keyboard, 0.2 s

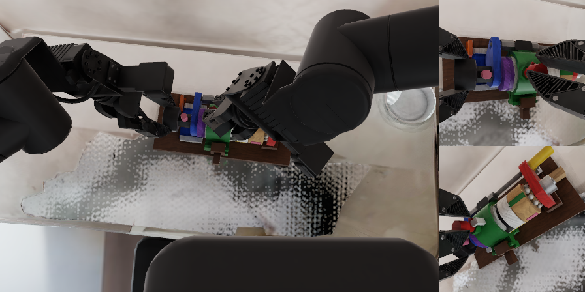R -8 721 210, -31 92 25, -62 0 -78, 19. L -99 787 221, 46 88 -6, -13 0 -99, 44. Camera 855, 0 98 21, 100 0 0

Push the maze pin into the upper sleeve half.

R> d1 e7 x19 L> x44
